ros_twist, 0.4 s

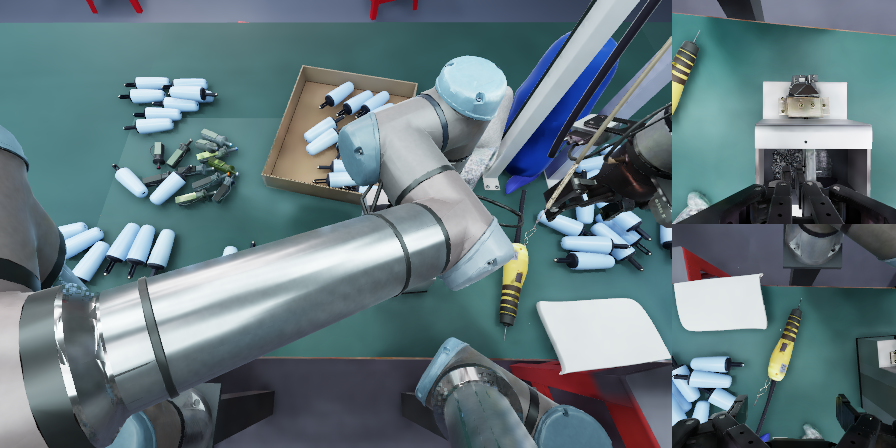R 340 -390 261, 0 1 -100, 0 100 1, 87. L 387 -147 177, 0 0 -100, -9 100 0, 7. Camera 86 0 757, 43 1 -90, 1 -100 -1

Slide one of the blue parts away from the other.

right_twist: {linear: {x: 0.000, y: 0.000, z: 0.000}, angular: {x: 0.00, y: 0.00, z: 0.00}}
right_gripper: {position: 0.087}
left_twist: {linear: {x: -0.065, y: 0.250, z: -0.025}, angular: {x: 0.00, y: 0.00, z: -0.07}}
left_gripper: {position: 0.018}
